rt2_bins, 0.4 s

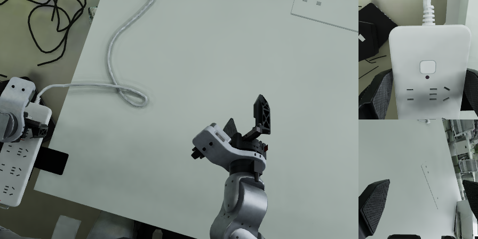R 316 -72 180, 90 16 -41, 44 -37 82, 81. L 201 339 29, 16 0 -99, 0 -100 0, 69. Camera 140 -5 915, 18 5 -98, 29 -96 0

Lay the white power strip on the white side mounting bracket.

0 128 128 128 128 128 128 0 128 127 120 128 128 127 168
